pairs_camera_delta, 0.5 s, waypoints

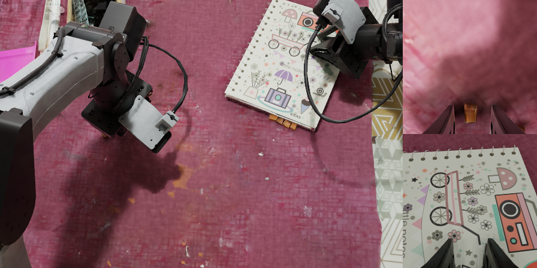R 206 -155 924, -59 -11 80, 51 -82 26, 29. L -126 -20 907, 6 37 93, -59 77 -26, 30. Camera 840, -6 -36 -93

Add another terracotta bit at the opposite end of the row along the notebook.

R: position x=+0 y=+25 z=+17 rotation rx=-3.5 ry=+1.4 rz=-0.8 grip=+1 | L: position x=-1 y=-14 z=-14 rotation rx=+1.2 ry=+0.5 rz=-0.5 grip=-30
